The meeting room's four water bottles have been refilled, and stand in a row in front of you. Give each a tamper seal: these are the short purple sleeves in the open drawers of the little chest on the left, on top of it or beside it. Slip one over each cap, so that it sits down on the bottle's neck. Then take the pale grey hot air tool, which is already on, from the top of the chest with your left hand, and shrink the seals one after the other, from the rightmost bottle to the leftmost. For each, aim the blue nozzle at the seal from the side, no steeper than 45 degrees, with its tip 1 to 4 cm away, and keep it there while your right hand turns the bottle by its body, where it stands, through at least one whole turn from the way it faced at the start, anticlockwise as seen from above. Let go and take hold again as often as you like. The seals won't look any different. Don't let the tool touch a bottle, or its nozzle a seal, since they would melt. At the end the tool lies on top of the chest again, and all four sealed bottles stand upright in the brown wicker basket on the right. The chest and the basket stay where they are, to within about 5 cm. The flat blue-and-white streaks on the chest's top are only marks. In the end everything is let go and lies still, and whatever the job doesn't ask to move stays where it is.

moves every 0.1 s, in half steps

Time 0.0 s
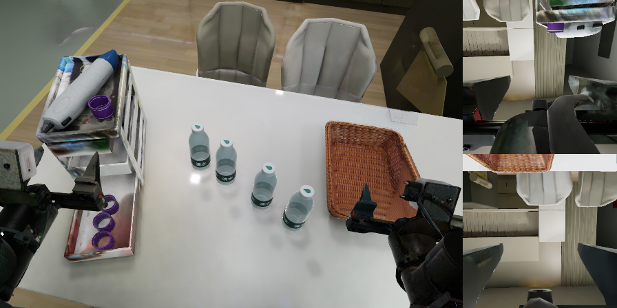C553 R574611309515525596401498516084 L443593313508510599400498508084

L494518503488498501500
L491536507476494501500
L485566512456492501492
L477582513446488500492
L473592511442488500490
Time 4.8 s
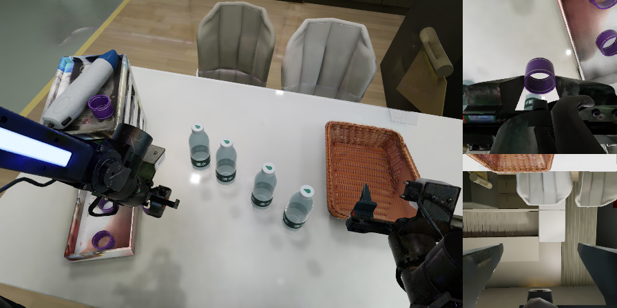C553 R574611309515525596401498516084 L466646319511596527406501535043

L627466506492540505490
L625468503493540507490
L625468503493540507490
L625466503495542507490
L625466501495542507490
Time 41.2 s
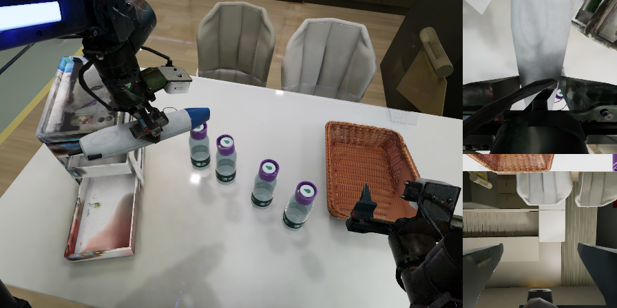C553 R574611309515525596401498516084 L469609334511599506450500587054

R492502505498492498500 L595526429500546502490
R483504510494484497500 L591530434500542504490
R471514515487470495500 L583536447500532504490
R466520520483464494500 L574540456500524504490
R462530522481458494500 L563542467498516504490
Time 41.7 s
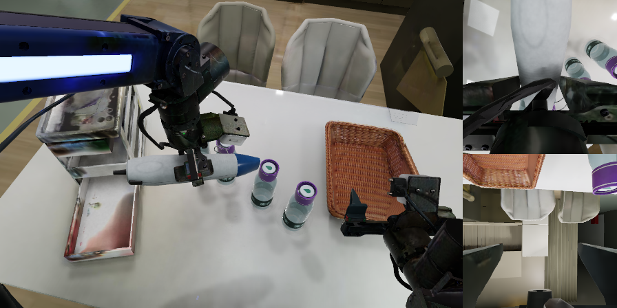C553 R570617311500538592400500499084 L490618319508600502479500598054

R462532522483458492500 L553538470496510504490
R466534520487456493495 L540530478498508504490
R468538518489456493495 L534522482498506502490
R465544516493456495500 L525514489500504502490
R465548514497456494500 L517510490
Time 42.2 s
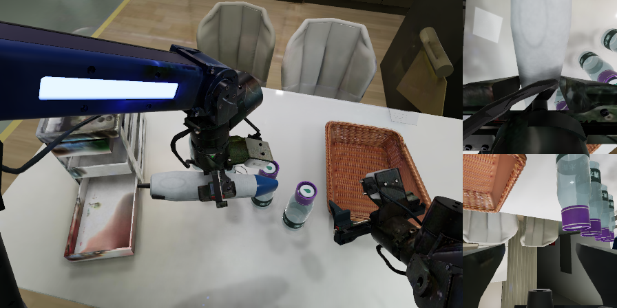C553 R562630314472552581406500467080 L498625315505600500484501599054

R467552510502456496500 L508502495
R466554506504456496500
R466558500506458499500
R465560496506460501500
R471548493504468502500
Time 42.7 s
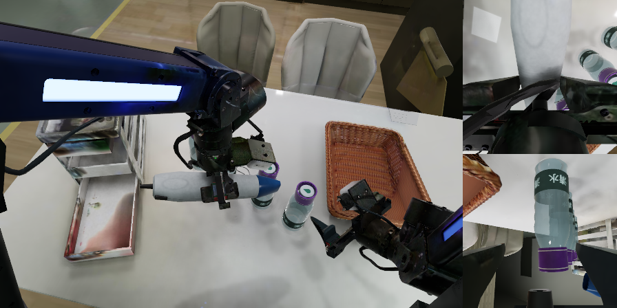C553 R555645315449553568420500440080 L499625315505600501484500599054

R477536492502476502500
R485520492500488504500
R489508491498494504500
R491500491
R491500491
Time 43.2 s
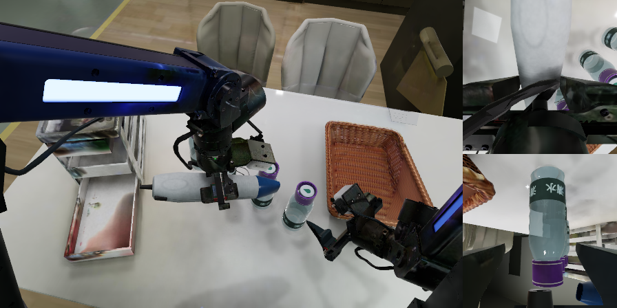C553 R554648315445552565424501435080 L499625315505600501484500599054

R491500489
R491500491
R491502489
R491502489
R491502491
R491502491
R491502489
R491502489
R491502491
R491502491
R486514503496504502500 L508510503
R480528518494512501500 L517520504
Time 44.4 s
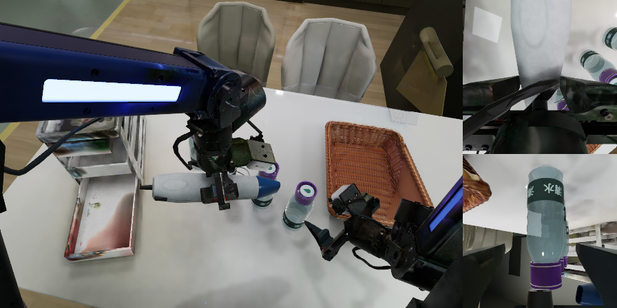C553 R552649316446553565423500436080 L499625315505600500484501599054

R472536537496522500500 L526532503
R467538550498526502500 L533538505
R468532538498522504500 L529532505
R474526521496516502500 L521524506
R483512508498506502461 L511512505
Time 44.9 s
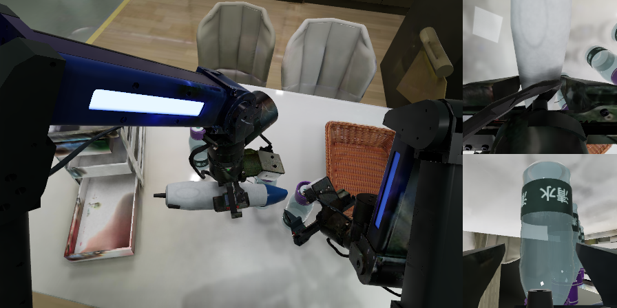C553 R545657325454553571416500446073 L504632314505600500484501599054

R490500501502498504461 L507506505
R498498496500498502475 L504504504
R502502496500500500486 L504504504
R492502485496480500487 L504502504
R483502474494460501487 L502502504
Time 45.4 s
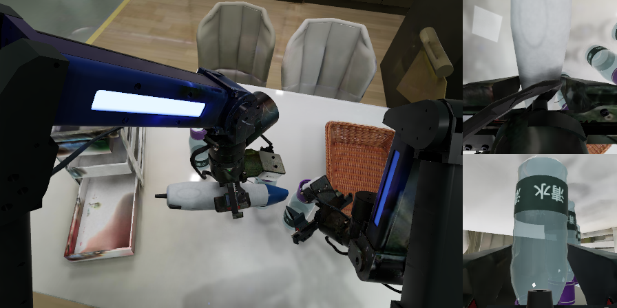C553 R544657326449553568420500440055 L504632315505600500484501599054

R481502470494448503490 L502502504
R481500470496444504490 L502504504
R483498470497444506490 L502504504
R483496470497446506490 L502502504
R483496470497450506490 L502502504
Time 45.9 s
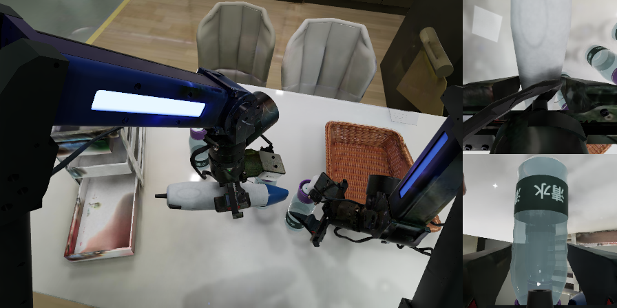C553 R543657324429554545447501415055 L504632315505600500484501599054

R481494470495452509490 L502504504
R483492470495452509490 L502504504
R482492468495452511490 L502504504
R484490467493450513490 L502502504
R484488467493450513490 L502502504
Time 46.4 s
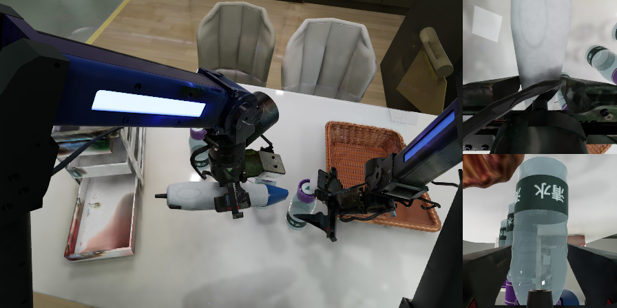C553 R543657322418556516482501402055 L504632315505600500484501599054

R486488467493446511490 L502502504
R486486467491444511490 L502502504
R489486471491442511490 L502502504
R489486471489444509490 L502502504
R489488477491456509490 L502502504
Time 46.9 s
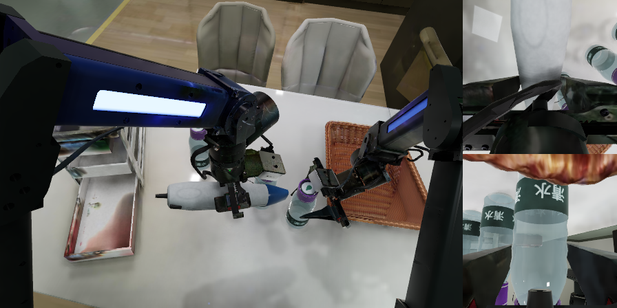C553 R543657321419555480526502403055 L505632315505600500484501599054

R490492481491468507490
R492490481489484507524
R490490481489494507524
R492492483488500505517
R492496485488502505500
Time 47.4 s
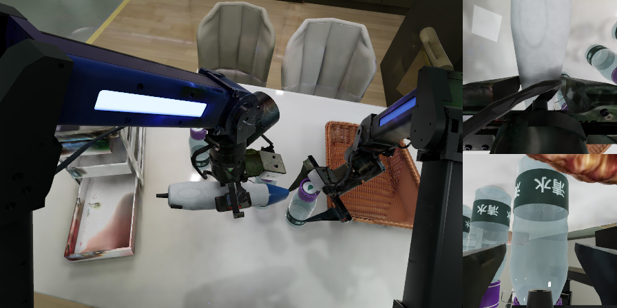C553 R543656321421554471536503407077 L505633315505600500484501599054

R492496485488502505500
R492496485488502505500
R492494485488502505500
R492494485488502505500
R492494485488502505500
R492494485490502505500
R492494485490502505500
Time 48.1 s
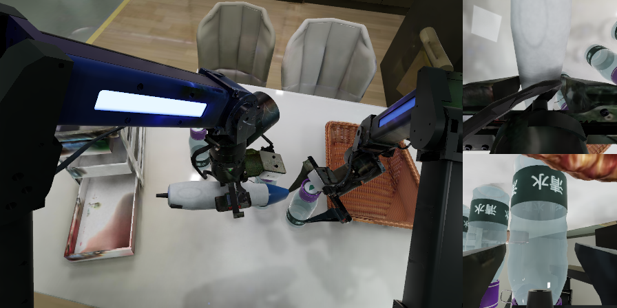C553 R543656320421553471536502407077 L505633315505600500484500599054

R495496488492500503500
R495496490492500503500
R495498490492500503500
R497498490492500503500
R497498490494500503500
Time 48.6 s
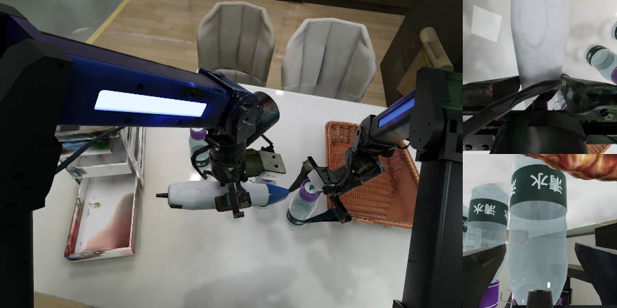C553 R543656320421553470536501407077 L505633315505600500484500599054

R497496490494500503500
R497498490494502503500
R497498490494502503500
R497498492494502503500
R497496494
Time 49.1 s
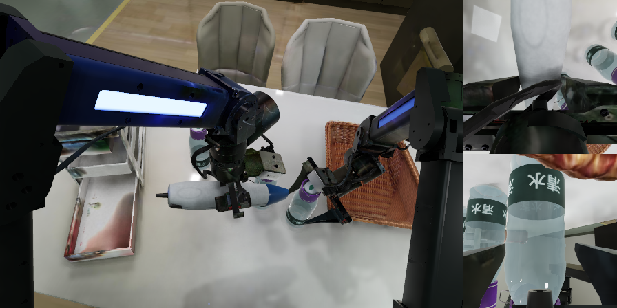C553 R543656319421553470536501407077 L505633315505600500484500599054

R497496494
R497496494
R497496494
R497496494
R497498494
R497498494
R498500496
hold
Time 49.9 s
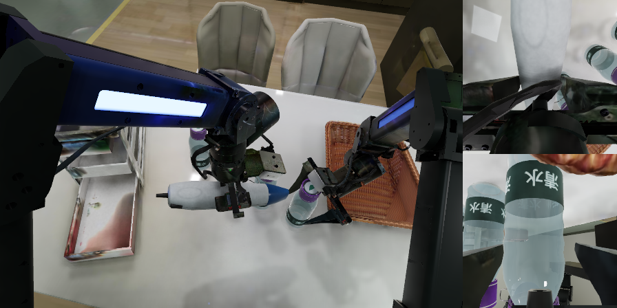C553 R542655319420551470535500406077 L505633315505600500484500599054

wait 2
R503508512500520500500
R509516525502540500500
R514512535504556498500
R516502540506564497500
R514496537506564499500
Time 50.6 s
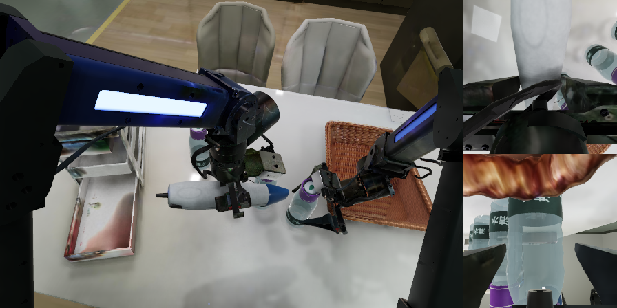C553 R544657322415552499500498400077 L505633315505600500484500599054

R514496535506564499500
R511494531506560499500
R509490531506556501500
R509488531508552501500
R511488529508552499500
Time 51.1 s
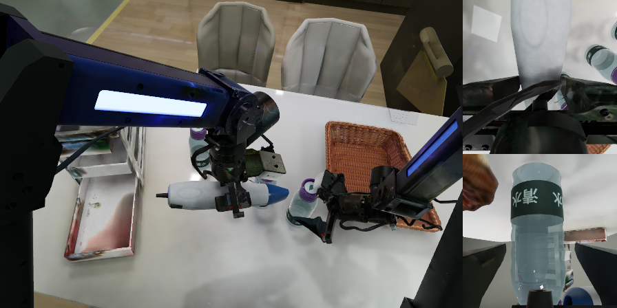C553 R545657324422552535457497410077 L505633315505600500484500599054

R513488531510554497500
R516488533510556497500
R515486531510558497500
R515486525508562499500
R510488515506552499500
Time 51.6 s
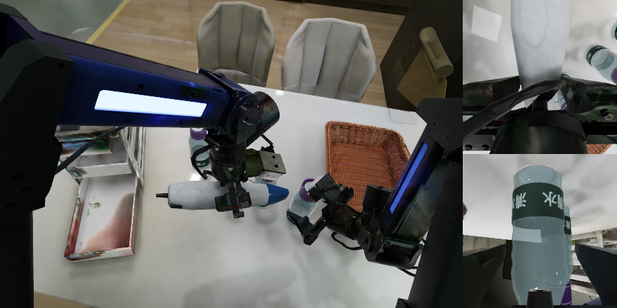C553 R546658326444553563424497435077 L505633315505600500484500599054

R507490511506540499500
R505490512506522497463
R507486513508512497463
R507486513508506497477
R505488510508502499486
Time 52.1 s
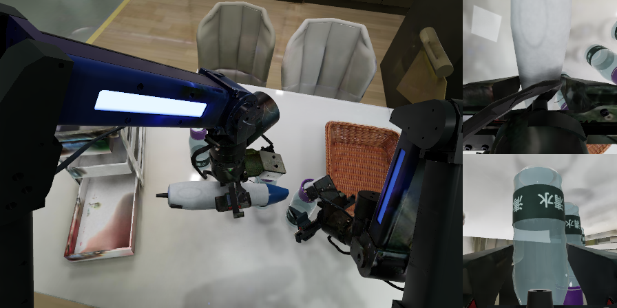C553 R546658326452554569416497445055 L505633315505600500484500599054

R496486498506482499487
R489484489504462500487
R484486486504448500490
R483484488506444503490
R483484488508446503490
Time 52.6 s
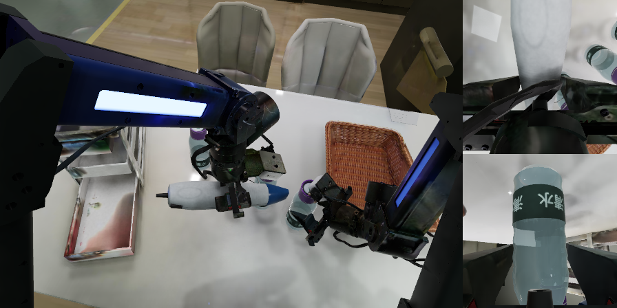C553 R545658324435556552435495424055 L505633315505600500484500599054

R483482488508448503490
R483482488509450505490
R485480490509452507490
R485478490509452509490
R485478490509452509490
